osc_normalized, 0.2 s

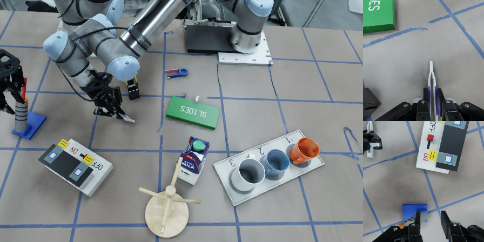R 523 -389 227, 5 -2 -100, 94 -32 5, 35. L 419 -157 26, 20 46 -86, 91 -41 -1, 16. Camera 881 -1 772, -51 8 -86, 2 100 8

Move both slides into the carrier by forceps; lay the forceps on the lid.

[0.000, 0.000, 0.000, 0.000, 0.000, 0.000, 0.22, 0.000, 0.000, 0.036, 0.000, 0.000, 0.000, 1.00]
